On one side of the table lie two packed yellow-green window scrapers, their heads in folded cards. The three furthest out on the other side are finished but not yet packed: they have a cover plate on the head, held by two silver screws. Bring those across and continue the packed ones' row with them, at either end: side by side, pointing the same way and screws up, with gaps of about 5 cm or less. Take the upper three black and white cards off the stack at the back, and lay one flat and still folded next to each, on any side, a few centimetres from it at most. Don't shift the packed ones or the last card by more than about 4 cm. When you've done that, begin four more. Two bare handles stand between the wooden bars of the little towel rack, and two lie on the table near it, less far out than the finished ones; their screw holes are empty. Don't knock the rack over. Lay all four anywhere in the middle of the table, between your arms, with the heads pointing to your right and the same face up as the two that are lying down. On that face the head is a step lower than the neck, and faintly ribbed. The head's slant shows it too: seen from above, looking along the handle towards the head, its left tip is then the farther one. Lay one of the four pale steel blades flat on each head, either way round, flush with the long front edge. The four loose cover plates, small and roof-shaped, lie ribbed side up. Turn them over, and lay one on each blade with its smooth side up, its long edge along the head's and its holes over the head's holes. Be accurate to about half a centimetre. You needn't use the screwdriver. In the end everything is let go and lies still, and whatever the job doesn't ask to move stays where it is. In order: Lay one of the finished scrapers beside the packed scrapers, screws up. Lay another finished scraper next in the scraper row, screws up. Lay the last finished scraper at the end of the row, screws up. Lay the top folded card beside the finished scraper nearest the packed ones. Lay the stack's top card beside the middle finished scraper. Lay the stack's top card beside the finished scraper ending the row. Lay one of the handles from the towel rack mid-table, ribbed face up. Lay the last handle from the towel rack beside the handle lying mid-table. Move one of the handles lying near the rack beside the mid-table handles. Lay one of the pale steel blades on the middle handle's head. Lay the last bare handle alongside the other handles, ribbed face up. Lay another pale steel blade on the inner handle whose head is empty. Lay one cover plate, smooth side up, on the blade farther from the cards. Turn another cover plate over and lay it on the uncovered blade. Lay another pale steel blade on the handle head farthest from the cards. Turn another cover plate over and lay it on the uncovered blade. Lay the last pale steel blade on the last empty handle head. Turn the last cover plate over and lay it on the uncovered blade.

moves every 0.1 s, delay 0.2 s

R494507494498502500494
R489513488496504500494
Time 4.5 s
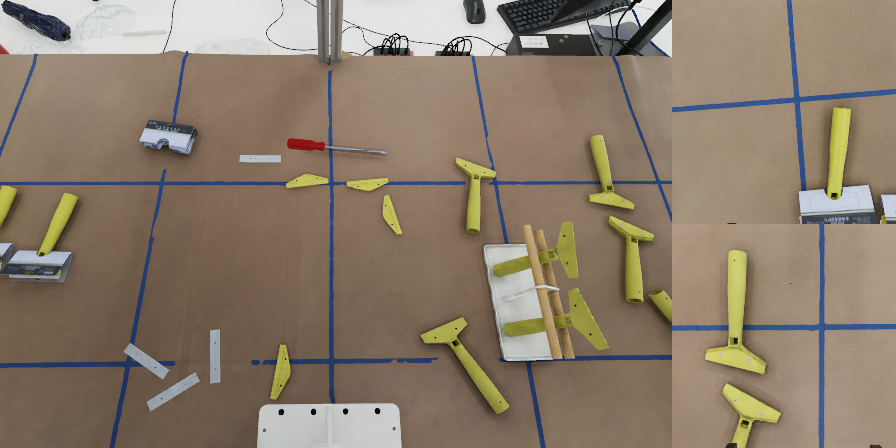C569 R694647334492600502600508500088 L301641329496600503600505492087

R476527474492507500481
R465539463488510500481
R455551452485513500472
R448558444482516499473
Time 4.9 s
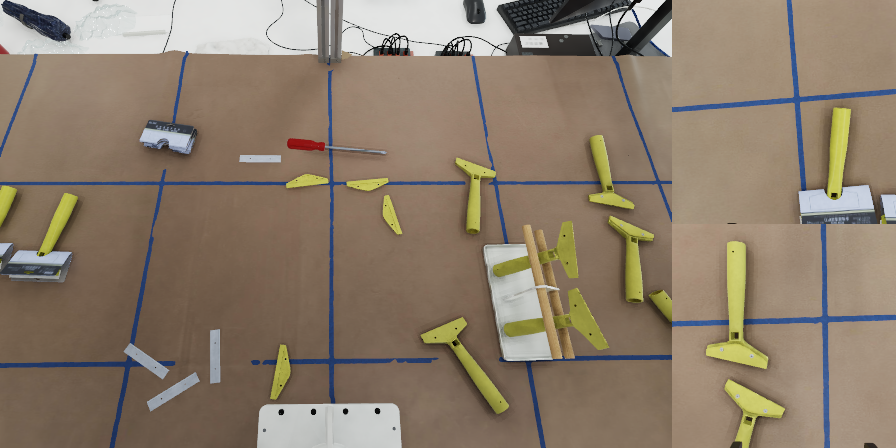C569 R690651330492600498600507495082 L301641329496600503600505492087

R445561441481517498484
R445561441481517498486
R452553449484514497500
R460544457487512498500
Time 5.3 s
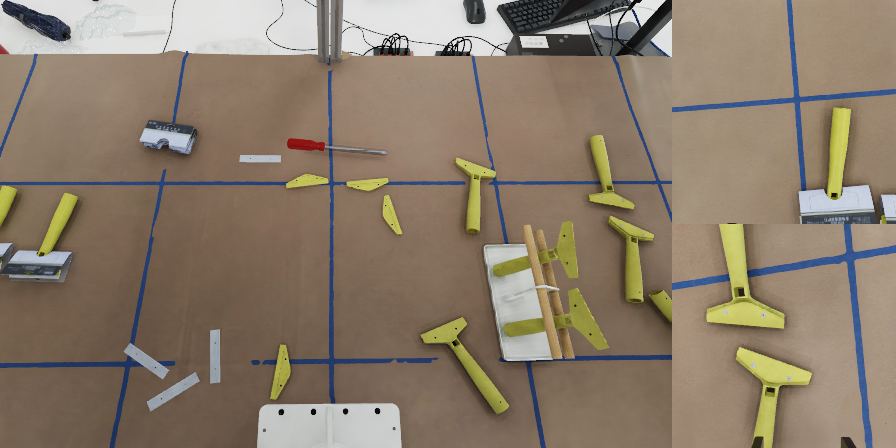C569 R678665317492598484598505481054 L301641329496600503600505492087

R473530470491508498500
R483518481494505499500
R491510490497502499500
R495505495
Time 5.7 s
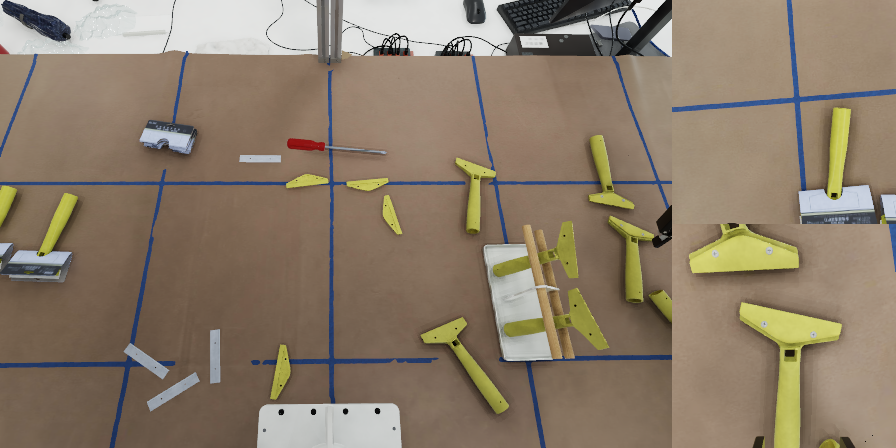C569 R669675307492596475596501472054 L301641329496600503600505492087

R498502498
hold
hold
hold
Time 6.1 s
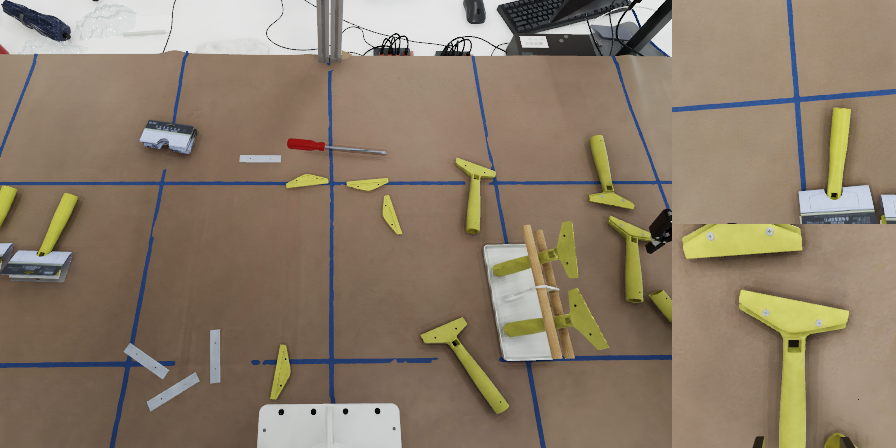C569 R668676306492596474596500471054 L301641329496600503600505492087

hold
R500508505 L511500500500497499500
R501516510 L523500499500495499500
R502531516 L547500498500489497495
R503542522 L568499497500484496495
R503545517 L588499496500479495491
R502544512 L601499495500476495491
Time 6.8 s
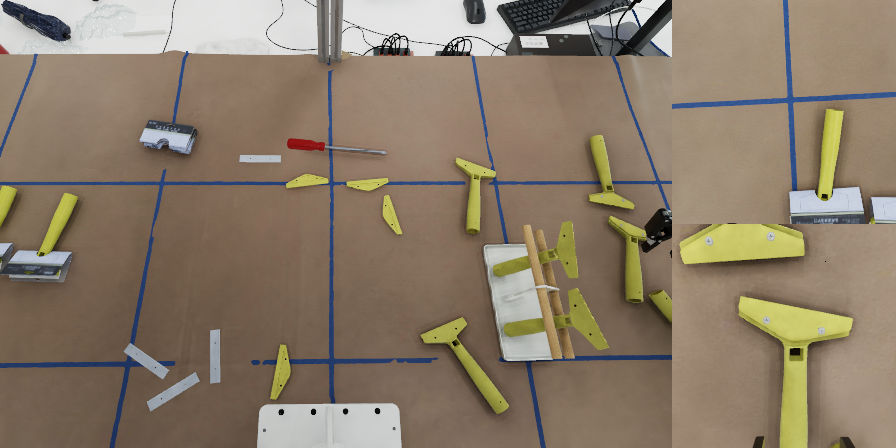C569 R669680308492596474596500471054 L306641329496600503600504496087

R500536505 L609499494499474494491
R499529501 L614499495499473494493
R499521499 L616499495499473494492
R499515498 L617499495499473494493
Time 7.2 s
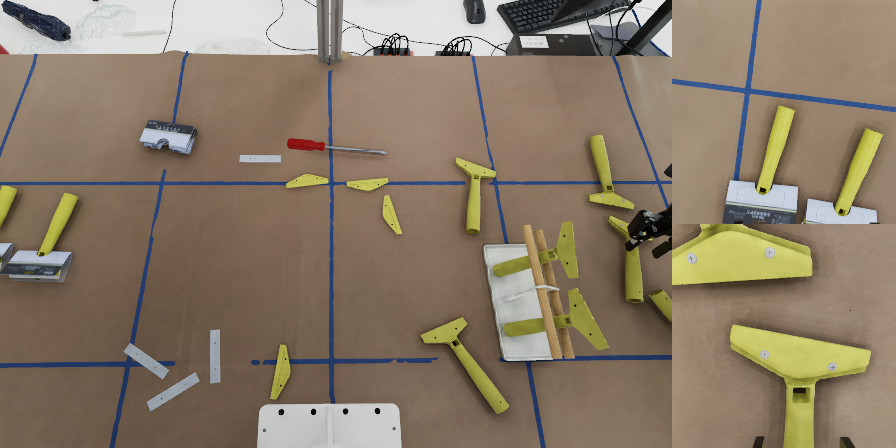C569 R669690311492596474596500471054 L328641328500600503599500515079

R500510498500500500492 L617499494498473494491
R500506499500500500492 L617499494498473494492
R500504500500500500484 L617498494498473494491
R500502500500500500484 L617498494497473494492
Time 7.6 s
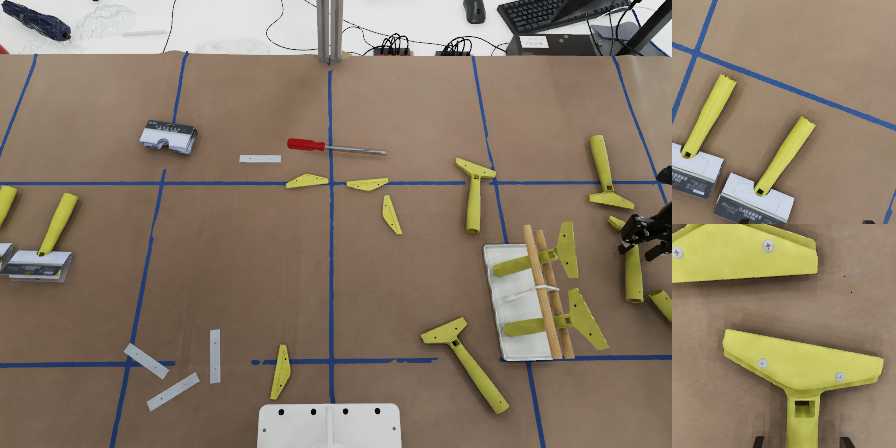C569 R669694311492596474596500472054 L359641328505600502592495540071

R500501500500500500460 L618498494497472494491
R500501500500500500460 L618498494497472494493
R500501500500500500462 L618498494496472494491
R500500500500500500463 L618498494496473494492
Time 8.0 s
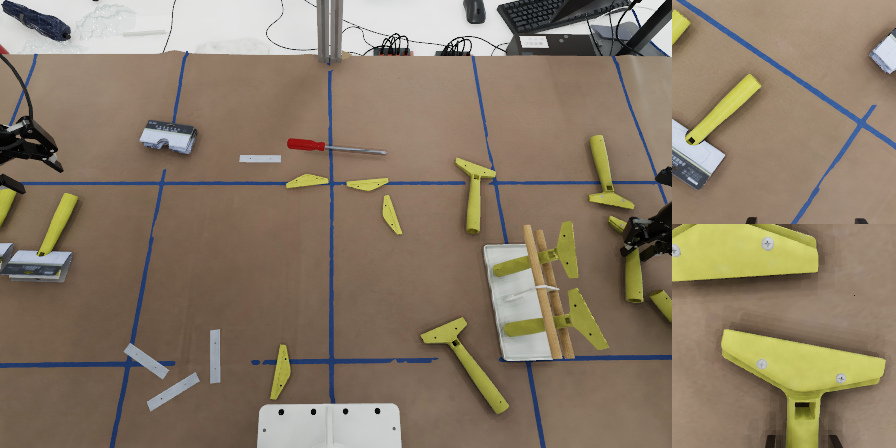C569 R669694311492596474596500472038 L387641327509600502580492560063

R500488500500500500477 L617499494496473494493
R500476500500500500478 L617499493496473494494
R492459507500504500478 L617499493495473494500
R484445514501508500478 L617499494495473494500
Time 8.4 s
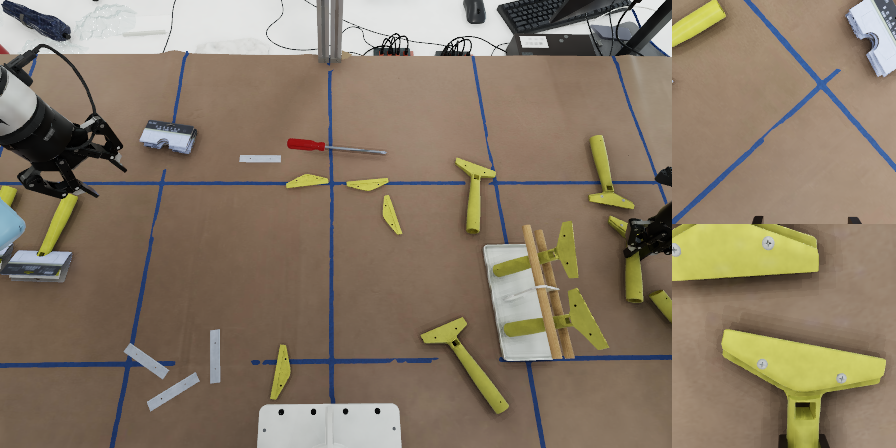C569 R669694311493596474596500472023 L412641326513599501566490575056

R462449531502514499490 L617499494494473494500
R442456546502519499490 L617499494494473494500
R425468559502522499490 L617499494494473494500
R415476567502524499490 L617499494494473494500
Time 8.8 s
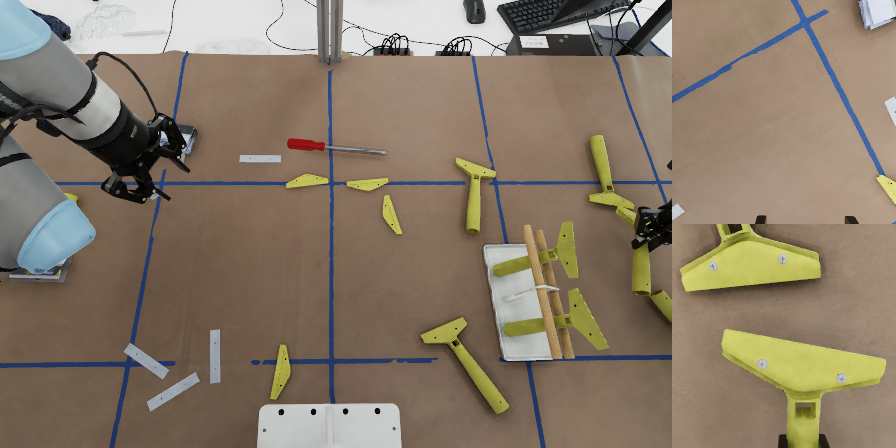C569 R665683314492596475594499466023 L440641325518598501547491588053

R409482571502525499490 L618498494493473494500
R406487571502525499490 L618498494493473494500
R404488571502526499490 L611502494493474495500
R402488571502525499490 L604506494493476495500
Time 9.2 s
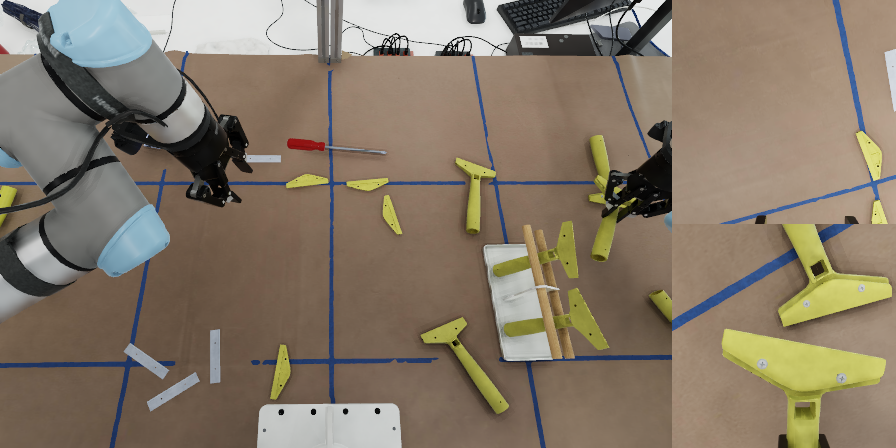C569 R646677329488597478586499449023 L467641324523597500525494597053

R398488565501526499490 L580516495495481496500
R395488559501525500490 L559526496496487497500
R390487546501526500490 L536523498498492498500
R386487534501526500490 L521517499499496499500
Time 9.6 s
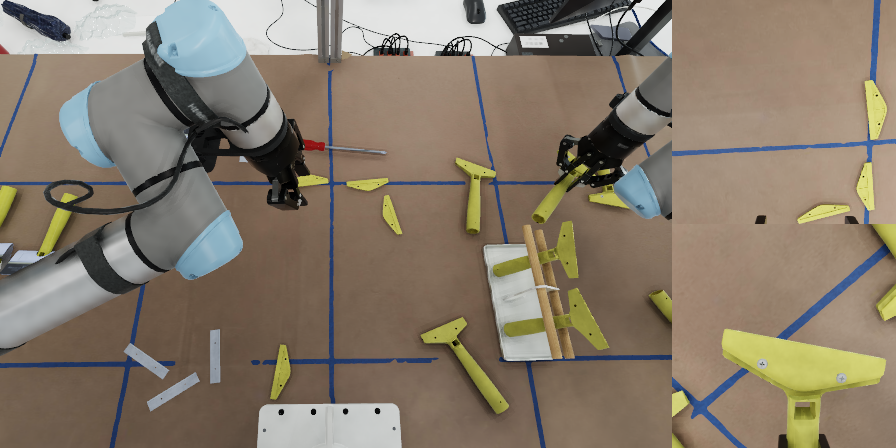C569 R622674346485597483573499432023 L491642323526596500505498600053

R383487517501526501490 L511510499
R382487503500525501490 L506505499
R383487486500525501490 L504502499
R384486473500525502490 L503501499
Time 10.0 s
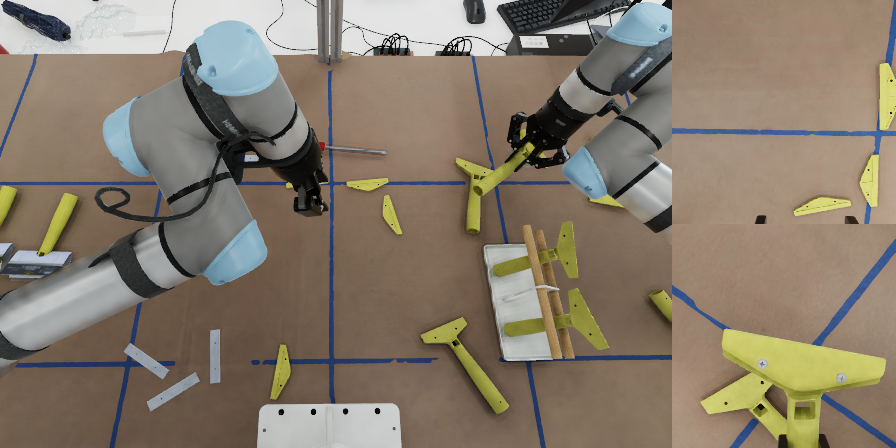C569 R595671354482597487557500418023 L498647323527596500500500600053

R387486460500525502490 L502500500
R390486451500526502490
R392487445500526503490
R394487441499526503490
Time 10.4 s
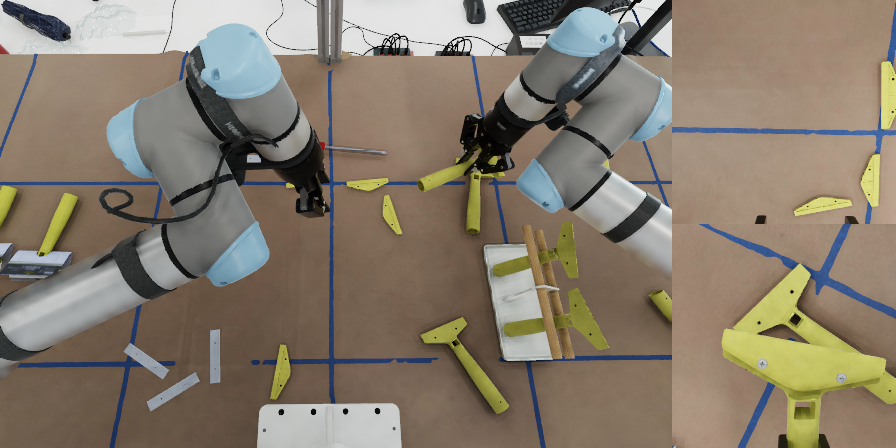C569 R565668348478597492536500407023 L498648323527596500500500600053

R397487441499525503490
R399487441499524504490
R414489450499520503490
R428491458499517503490
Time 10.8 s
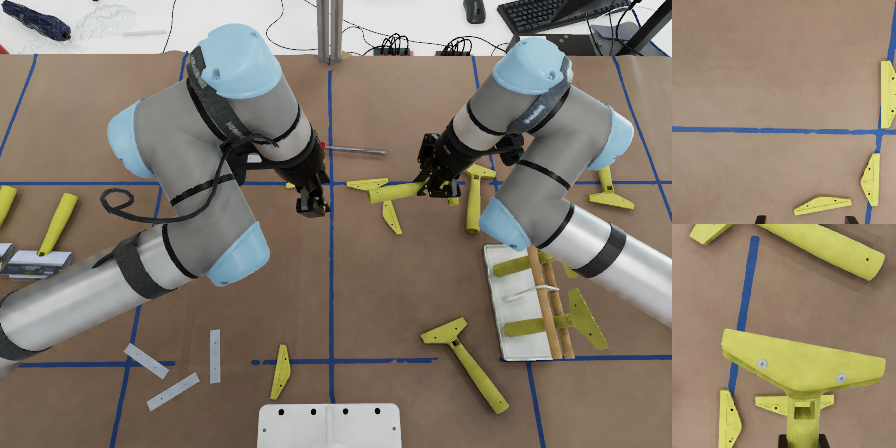C569 R543665335476597496518500402023 L499648323527596500500500600053

R451493471499512502490
R469495482500507501490
R483497490500504501490
R491498495
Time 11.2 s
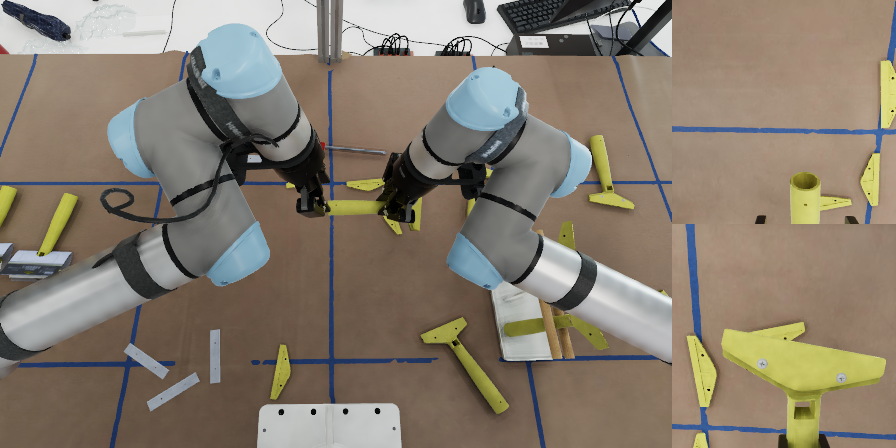C569 R524663324473596499502500400023 L499648323527596500500500600053

R495499498
R497499499
R498499499
hold
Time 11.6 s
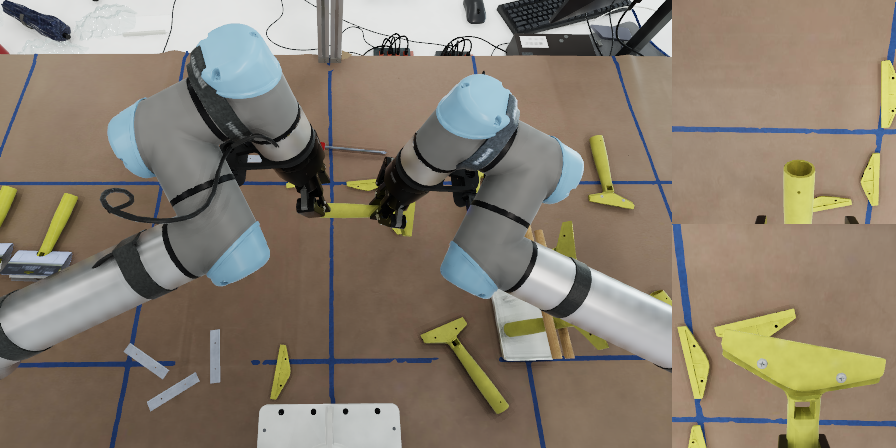C569 R522663323473596500500500400023 L499648323528596500500500600053

hold
L503511499
L507522498
L510534498
L513545496
L512542497
L511537497
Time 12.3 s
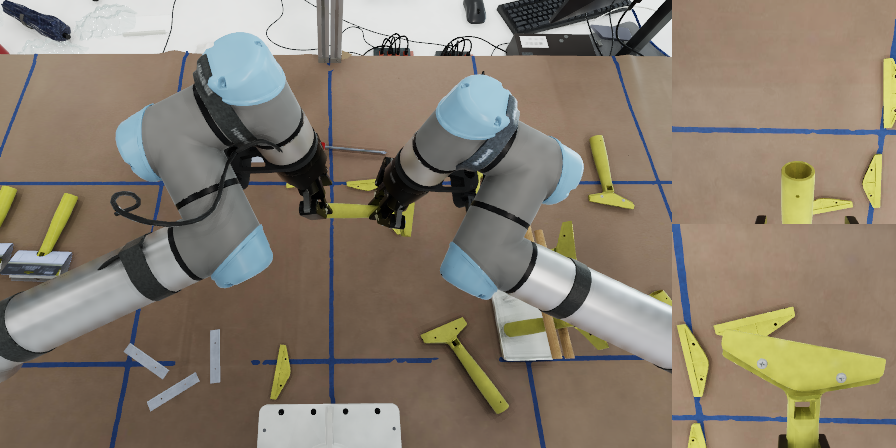C569 R522663323472596500500500400023 L500653323528596500500500600053

L509528498
L507521498
L505514498499500500492
L503509498499500500492
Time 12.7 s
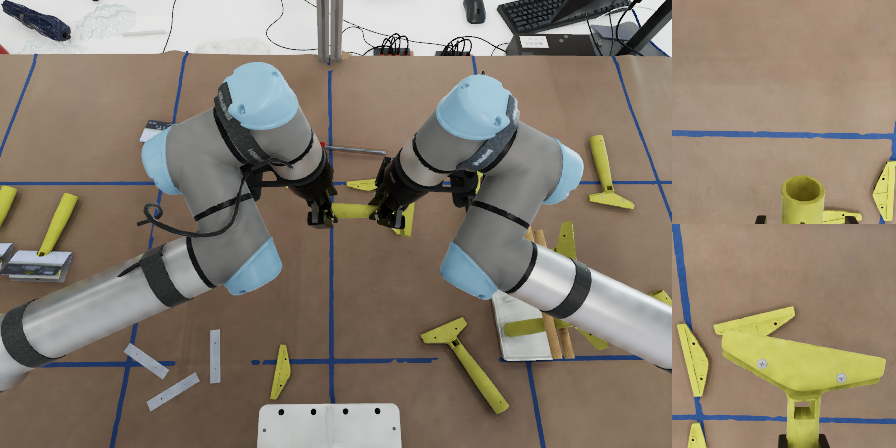C569 R522663323472596500500500400023 L502660323528596500500500600053

L502506498499500500484
L502504498500500500484
L501503498500501500460
L501502498500501500460
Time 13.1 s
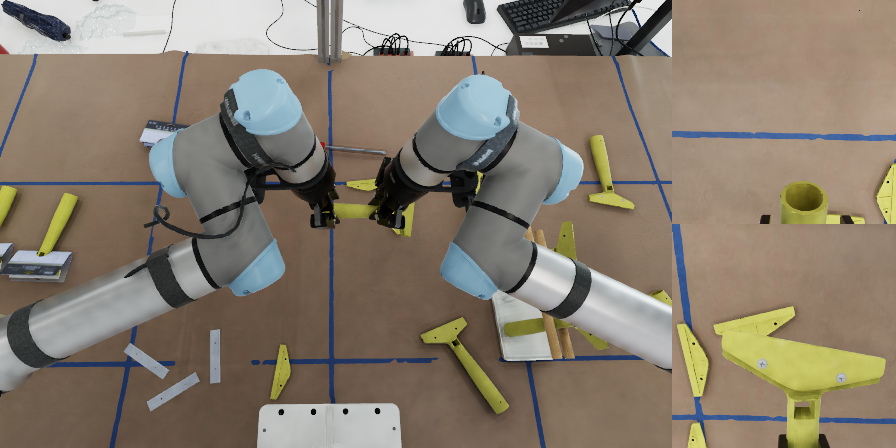C569 R522663323472596500500500400023 L503663323528596500500500600045

L501502499500500500460
L500502499500500500462
L500502499500500500471
L500502499500500500472
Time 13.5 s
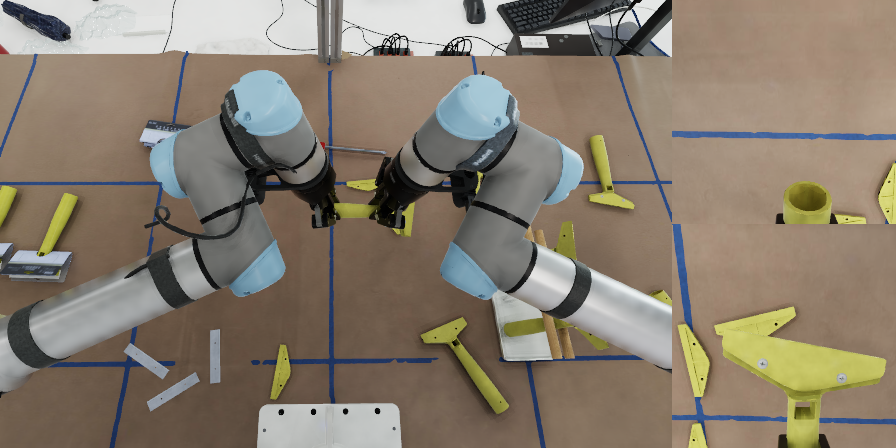C569 R522663323472596500500500400023 L503663322528596500500500600028

L500502499500500500472
L500502499
L500502499
L500502499
L500502499
L500502499
L500502499
L500502499
L500502499
R500500500500500500530 L500502499
R500500500500500500530 L500502499
R500500500500500500530
R500500500500500500530 L500502499
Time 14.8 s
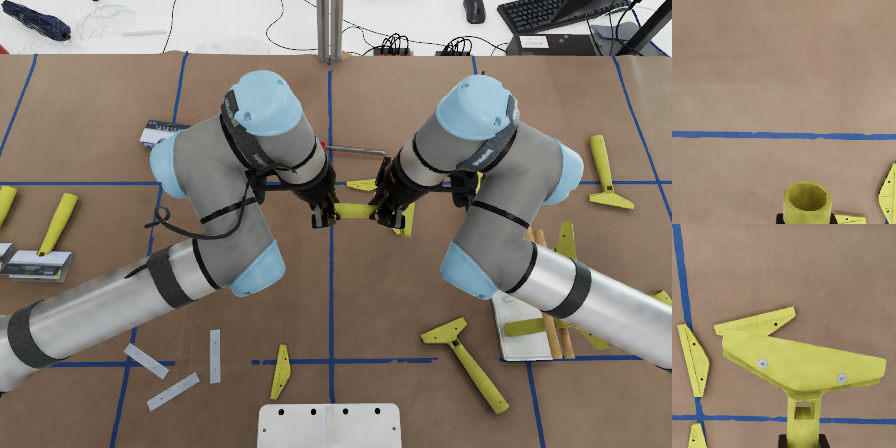C569 R522663323472596500500500400023 L503663322528596500500500600028

R503489501500500500520 L500502499
R507477501500500500506 L500502499
R521463504500495499500 L500502499
R535453508501490498500
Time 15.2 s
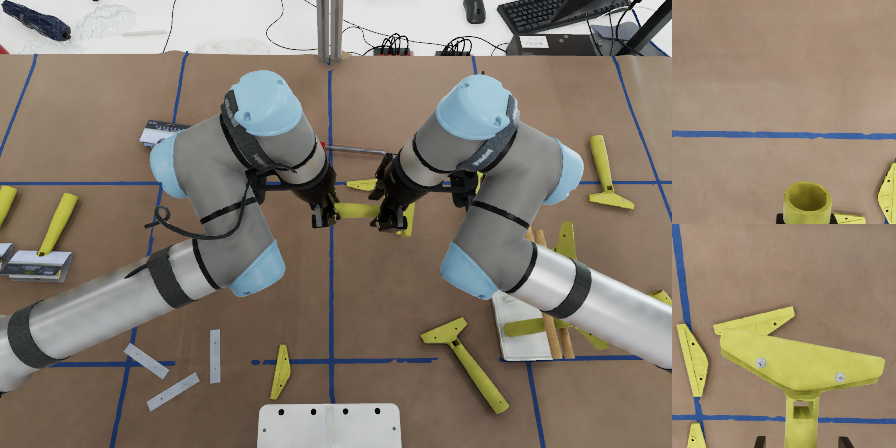C569 R522662323472596500500500400053 L503663322528596500500500600028

R559464517502483497500
R579478524502477496500
R595495531502472496500
R604507535502470496500
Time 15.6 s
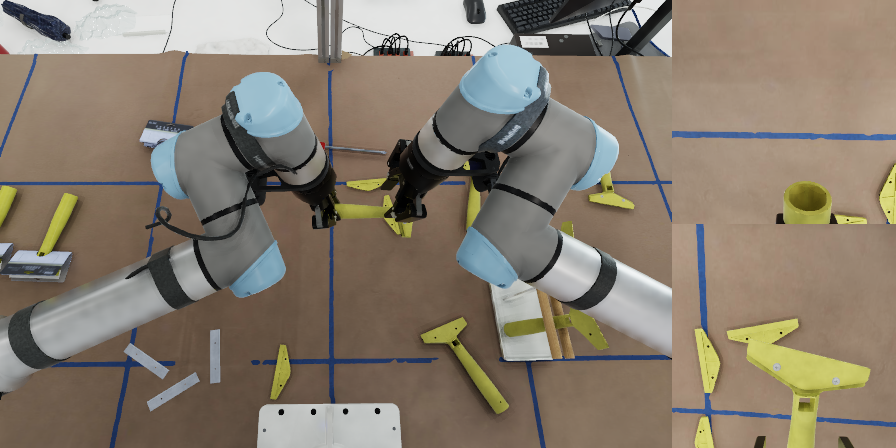C569 R529653324474596498508500400053 L503663322528596500500500600028

R609514537501468496500
R612519539501468496500
R614521539500467497500 L494493500500502500490
R614522539500467497500 L488486501500504501490
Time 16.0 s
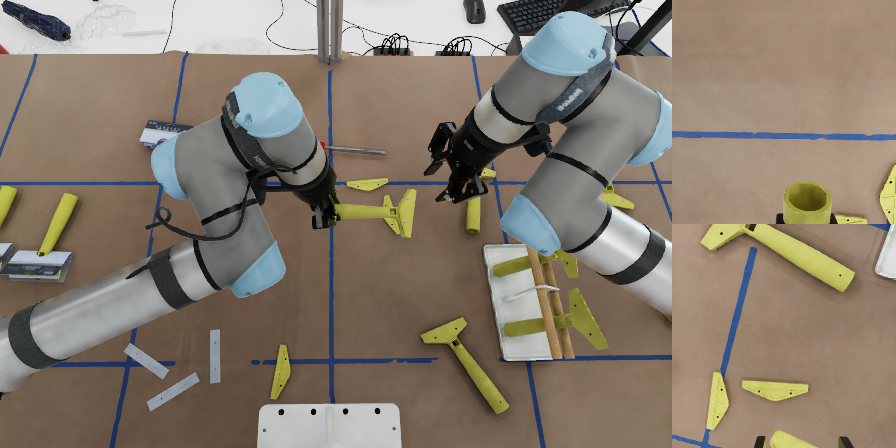C569 R555654334479597493535501407053 L503663322528596500500500600028

R614522539500467498500 L467489504501511502490
R614522539499467498500 L447493508501517503490
R614522539499467499500 L425501511502523503490
R615522539499467499500 L409507513502528504490
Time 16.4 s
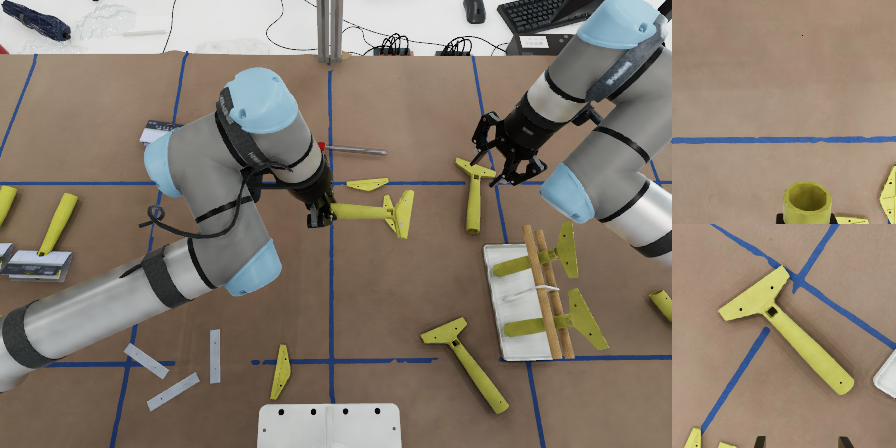C569 R582659343483598488560500420053 L499661322527596499506500600028

R615522538498467500500 L399511514502532504490
R615522538498467500500 L393513515502534504490
R615522538497467500500 L390513515501535503490
R614521538497468501500 L389514515500535503490
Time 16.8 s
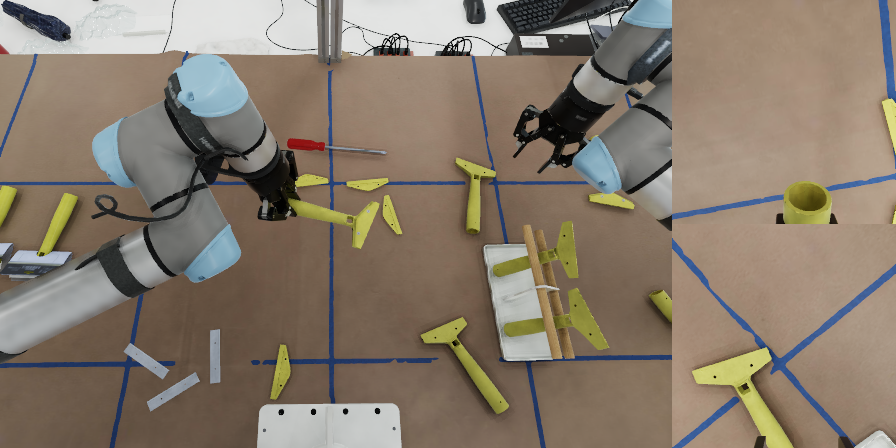C569 R605664352488598484578499437053 L480663325523597495526499597028

R613521538497467501500 L388514515500536502490
R613521538496468502500 L388514515500536502490
R611520537496468502500 L388514515499536501490
R609520537496469502500 L388514514499536501490
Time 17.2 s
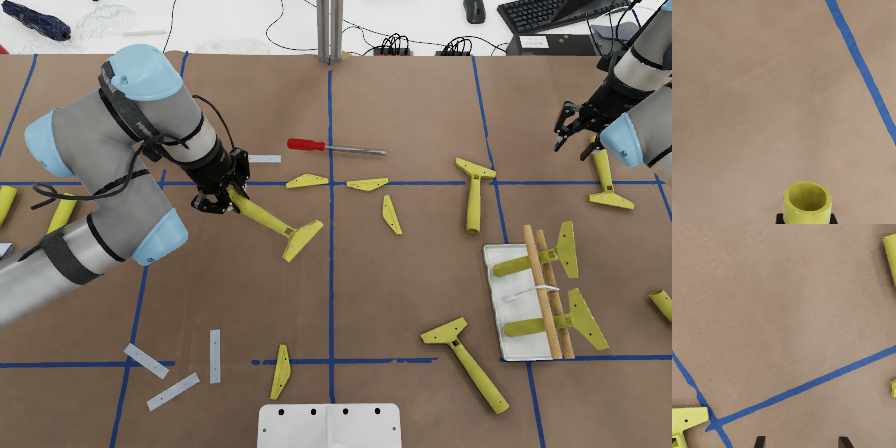C569 R636671363493597478593499464053 L450668328517598488556500583028

R593516531496473502500 L387514514498535500490
R578513526497478502500 L387515515498535500490
R554508518498485501500 L387515515497535499490
R534505511499491501500 L387515515497535499490
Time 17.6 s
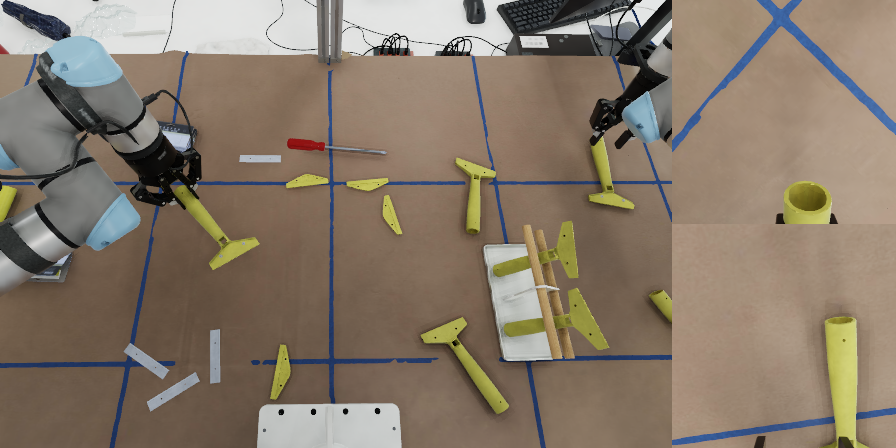C569 R660675371498596474599499488053 L423671332512598483578501562028

R519502506499495500500 L387515515496536498490
R510500503 L387516514496536498490
R506499502 L399526513496534498490
R504499501 L411536511496532498490
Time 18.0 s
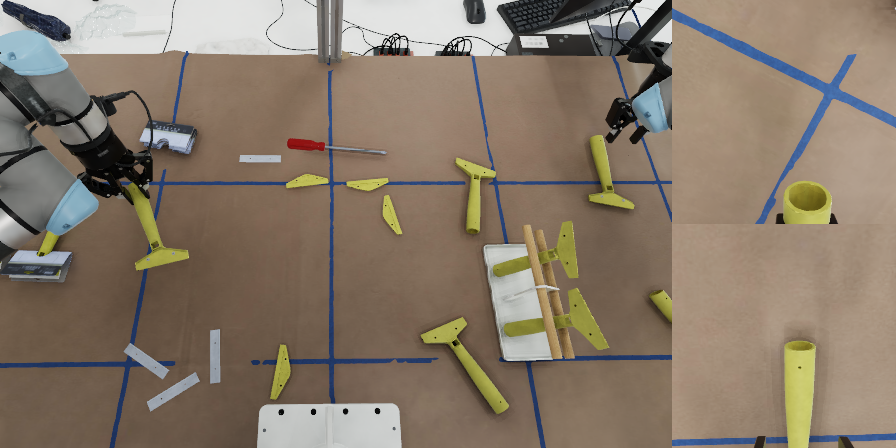C569 R667677374499596472600500496053 L400675335508597478592502540028

R503499501 L437542508497523498490
R503499501 L459546505498516498490
R502499501 L477540503499509499490
R502499501 L489534502499505499490
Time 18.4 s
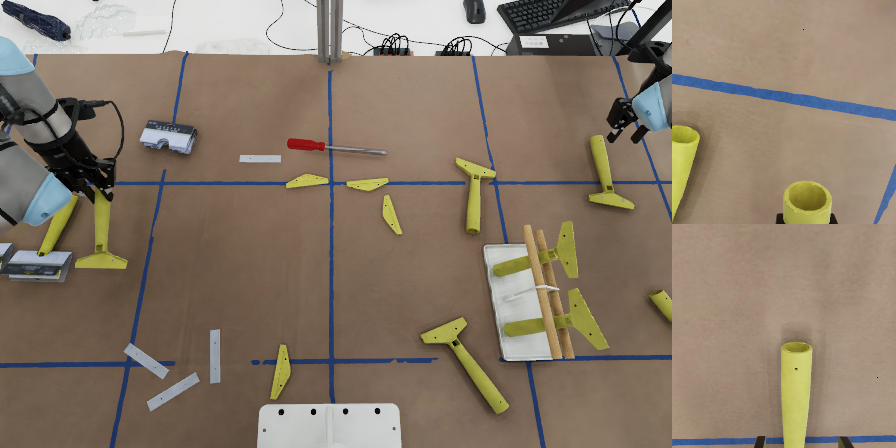C569 R668677374499596472600500497053 L379683337503596474599501515028

R502499500 L496526501
R502499500 L500519501
R502499500 L501512501
R502499500 L501507501
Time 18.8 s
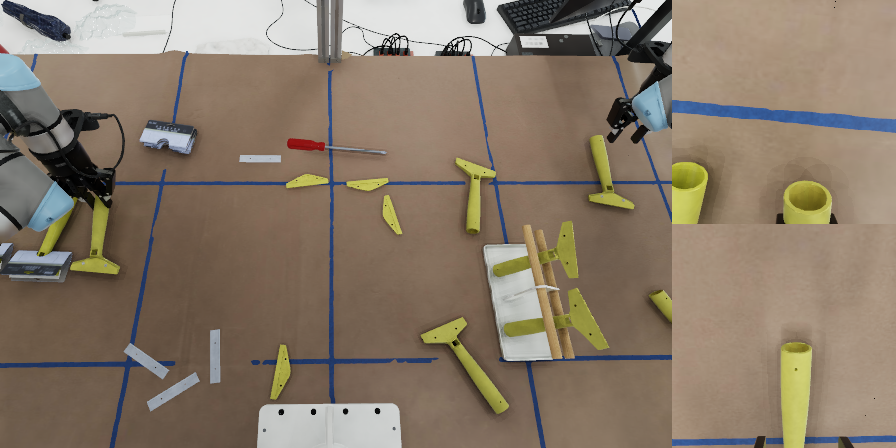C569 R668677374499596472600500497053 L374692337502596472600500509028

L502503501
hold
hold
hold
